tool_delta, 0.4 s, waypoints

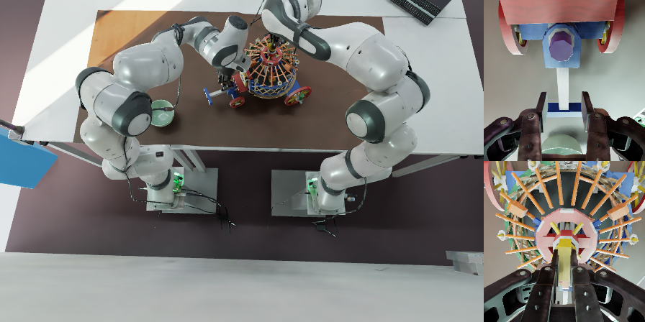R 128 858 718, -2 100 3, 40 4 -91, 14. L -91 1013 624, -24 97 -9, 36 0 -93, 39. Camera 1142, 0 97 25, 100 0 0

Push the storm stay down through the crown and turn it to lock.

R500501503499500500487 L511497505500500499501
